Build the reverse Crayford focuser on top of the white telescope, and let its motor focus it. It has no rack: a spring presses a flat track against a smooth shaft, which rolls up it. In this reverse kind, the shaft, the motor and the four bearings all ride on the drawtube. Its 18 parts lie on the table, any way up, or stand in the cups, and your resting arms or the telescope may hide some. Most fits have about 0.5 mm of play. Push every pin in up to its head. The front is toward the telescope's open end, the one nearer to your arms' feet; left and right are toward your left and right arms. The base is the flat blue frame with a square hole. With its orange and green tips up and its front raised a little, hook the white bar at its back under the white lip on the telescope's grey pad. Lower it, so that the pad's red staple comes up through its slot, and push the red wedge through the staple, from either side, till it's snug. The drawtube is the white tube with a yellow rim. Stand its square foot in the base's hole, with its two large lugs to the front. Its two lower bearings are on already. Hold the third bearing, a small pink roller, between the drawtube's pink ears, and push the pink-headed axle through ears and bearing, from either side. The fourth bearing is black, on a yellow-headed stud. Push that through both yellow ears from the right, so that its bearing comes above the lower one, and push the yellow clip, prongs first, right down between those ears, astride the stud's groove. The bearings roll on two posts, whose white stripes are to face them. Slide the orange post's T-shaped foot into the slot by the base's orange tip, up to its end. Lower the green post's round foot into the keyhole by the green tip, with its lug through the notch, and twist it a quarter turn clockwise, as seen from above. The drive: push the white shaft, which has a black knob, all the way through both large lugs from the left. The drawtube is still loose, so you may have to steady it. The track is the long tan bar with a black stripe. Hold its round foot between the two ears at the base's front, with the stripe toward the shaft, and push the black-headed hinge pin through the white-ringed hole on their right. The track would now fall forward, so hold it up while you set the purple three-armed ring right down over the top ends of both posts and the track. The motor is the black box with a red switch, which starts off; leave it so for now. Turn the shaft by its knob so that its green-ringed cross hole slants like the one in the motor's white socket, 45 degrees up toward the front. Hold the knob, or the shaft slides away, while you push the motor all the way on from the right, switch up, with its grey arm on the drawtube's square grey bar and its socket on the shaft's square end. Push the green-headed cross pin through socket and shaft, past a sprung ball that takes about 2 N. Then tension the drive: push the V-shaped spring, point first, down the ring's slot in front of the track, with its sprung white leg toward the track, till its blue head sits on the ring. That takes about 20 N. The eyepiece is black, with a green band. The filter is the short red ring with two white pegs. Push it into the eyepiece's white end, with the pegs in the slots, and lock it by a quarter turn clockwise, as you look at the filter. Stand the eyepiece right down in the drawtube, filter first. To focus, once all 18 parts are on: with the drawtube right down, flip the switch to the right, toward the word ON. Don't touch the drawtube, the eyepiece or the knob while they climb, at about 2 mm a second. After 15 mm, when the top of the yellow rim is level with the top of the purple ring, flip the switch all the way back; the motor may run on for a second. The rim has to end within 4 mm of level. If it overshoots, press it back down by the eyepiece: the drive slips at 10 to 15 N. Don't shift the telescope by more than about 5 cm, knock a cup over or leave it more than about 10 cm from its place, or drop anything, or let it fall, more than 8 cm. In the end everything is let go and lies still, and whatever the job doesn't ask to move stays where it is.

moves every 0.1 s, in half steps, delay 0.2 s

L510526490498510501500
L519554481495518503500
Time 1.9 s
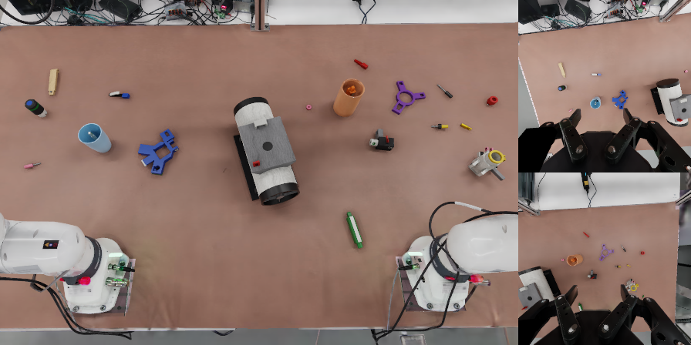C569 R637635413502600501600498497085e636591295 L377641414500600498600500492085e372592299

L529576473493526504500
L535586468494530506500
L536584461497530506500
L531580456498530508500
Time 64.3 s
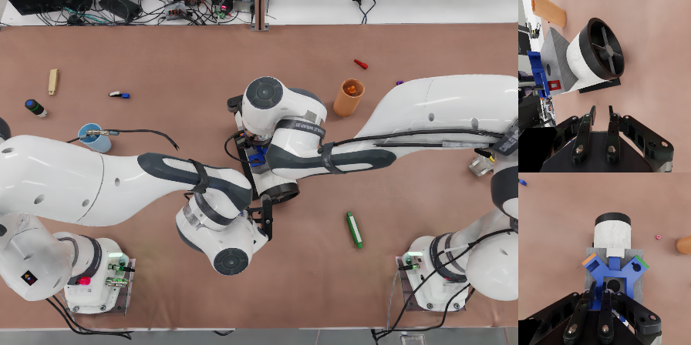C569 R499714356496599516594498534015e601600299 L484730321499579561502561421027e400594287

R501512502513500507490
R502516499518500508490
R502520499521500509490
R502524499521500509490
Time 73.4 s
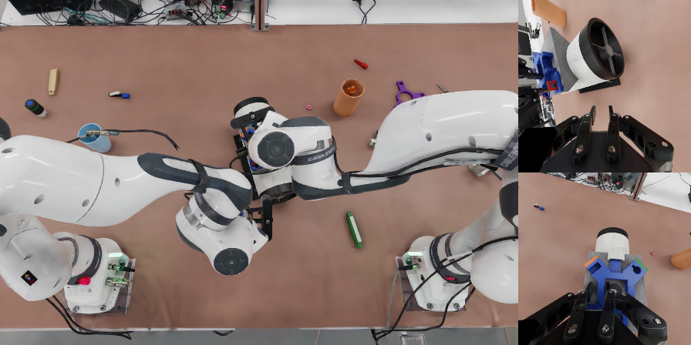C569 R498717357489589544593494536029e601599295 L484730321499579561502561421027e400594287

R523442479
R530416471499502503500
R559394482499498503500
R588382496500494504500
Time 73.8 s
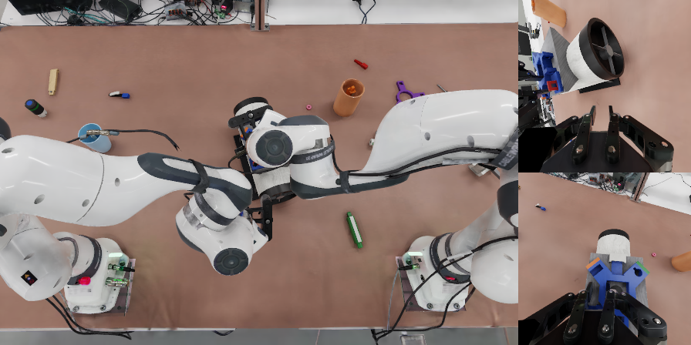C569 R497715357488589544592493538029e602598295 L484730321499579561502561421027e400594287

R618406512499494503500
R636434525
R635460527496498502500
R607480513
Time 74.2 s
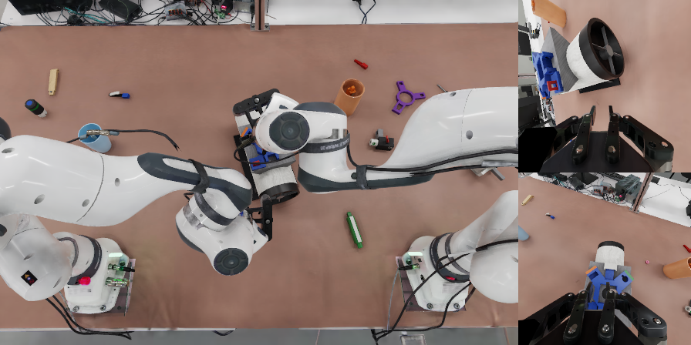C569 R502700361485588545590494542029e611594291 L484730321499579561502561421027e400594287

R599490511496500505500
R596492514494500506500
R603492522494498506500
R590490515496500505500
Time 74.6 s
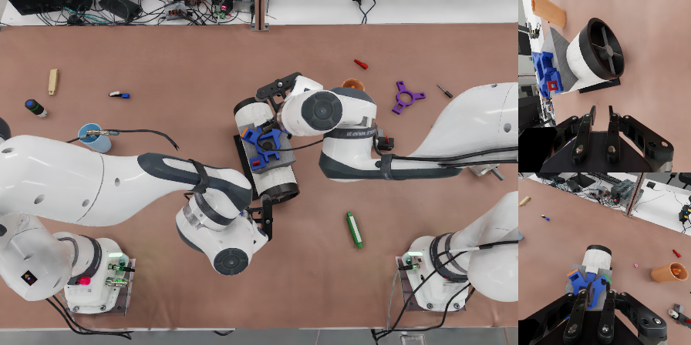C569 R515697369484588545589493545029e620591288 L484730321499579561502561421027e400594287

R593490516496502505500
R593492516496502505500
R598494522494500506500
R586496513495502507500
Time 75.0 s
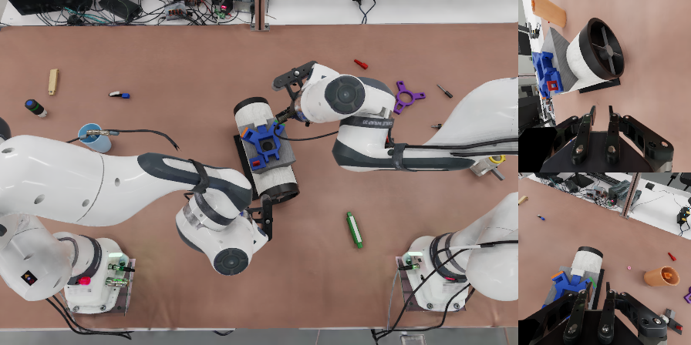C569 R524696376483588545588493547029e623590287 L484730321499579561502561421027e400594287

R587498515495502507500
R587500515495502507500
R593502521494500506500
R581500511494502506500
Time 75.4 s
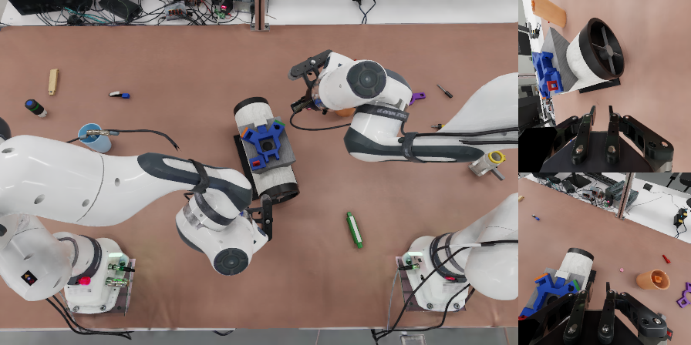C569 R534696384482588544587493549029e626590287 L484730321499579561502561421027e400594287

R580502514495502507500
R580502514495502507500
R586506520495500507500
R574504510495502507500
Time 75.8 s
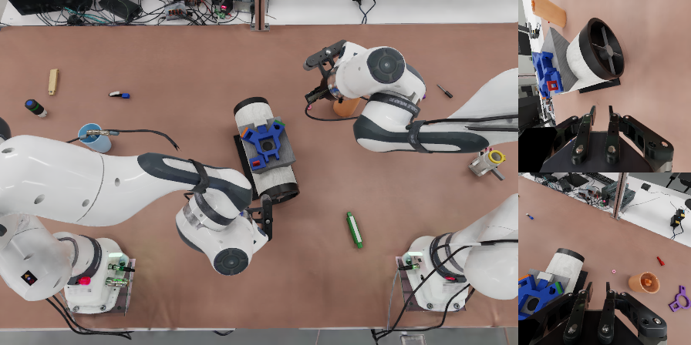C569 R543697392481588544586493551029e628590288 L484730321499579561502561421027e400594287

R573508513495502507500
R572512516495502507500
R576516523495500507500
R562516514495502507500
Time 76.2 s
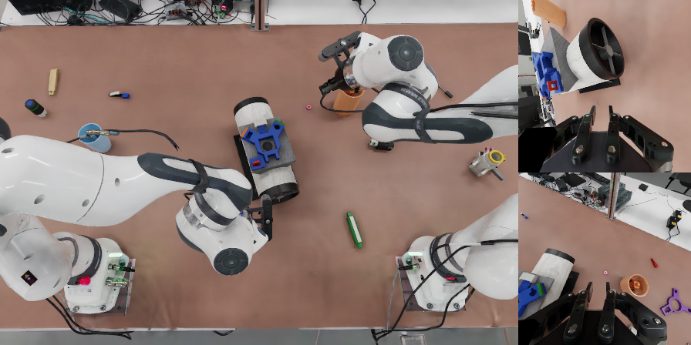C569 R553698399480588543585493552029e629590289 L484730321499579561502561421027e400594287

R560522518495502507505
R559526521495502507505
R563530530495500507505
R550526521495502507500
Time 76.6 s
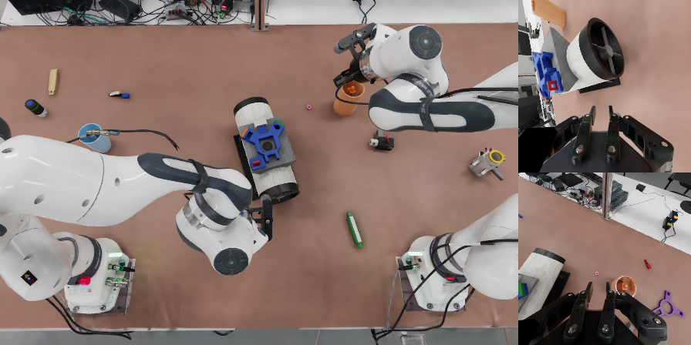C569 R564699408479588543584494554033e630590291 L484730321499579561502561421027e400594287

R548526526497502506500
R547526532497502506500
R553528540497500506500
R544524531497502506500
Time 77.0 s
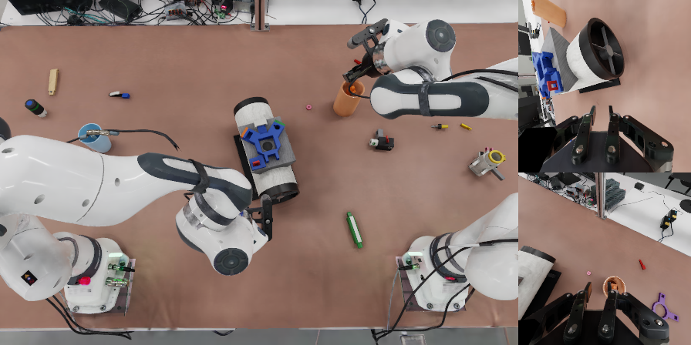C569 R573702414477588542583495556034e628591295 L484730321499579561502561421027e400594287

R544526535496502505500
R546530539494502506500
R553534544494500506500
R547528534494502506500
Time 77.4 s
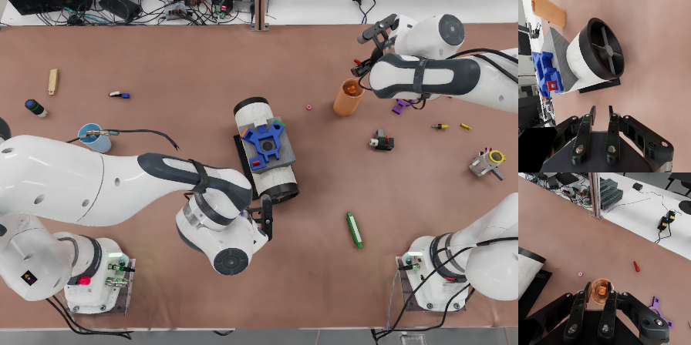C569 R580705421476587543582495557034e625592299 L484730321499579561502561421027e400594287

R550530539494502506500
R549532540495502507500
R551534545494502510500
R539528536495502507500
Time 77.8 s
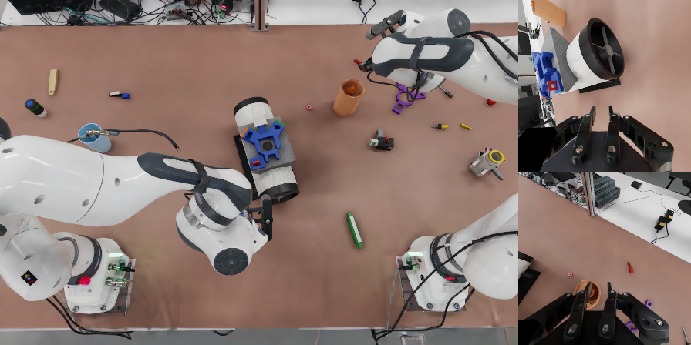C569 R589710430475587542580494559034e620595305 L484730321499579561502561421027e400594287

R540532540495502507500
R538534541496502509500
R542538548496500509500
R534530538496502509500
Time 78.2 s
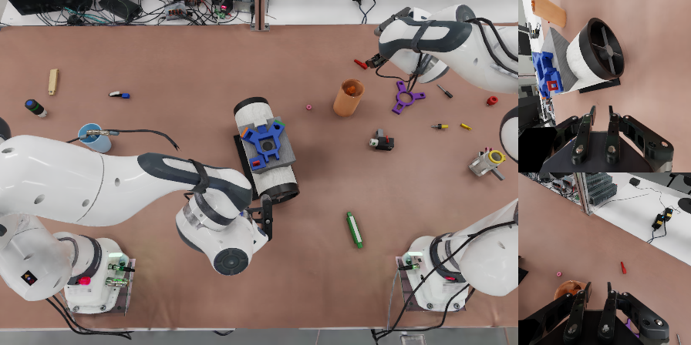C569 R596714437475588541579495560034e618599312 L484730321499579561502561421027e400594287

R536534542496502509500
R533538544497500511500
R535542549498500510500
R528534539498500510500
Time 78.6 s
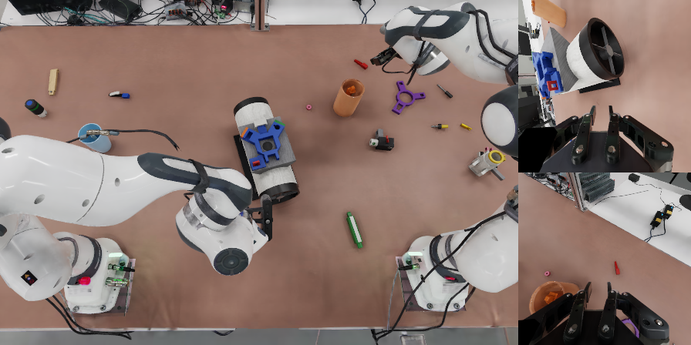C569 R604721444474588540578495562034e617604320 L484730321499579561502561421027e400594287

R525540543498500508500
R519546544498500510500
R518550547498500510500
R515540540498500510500
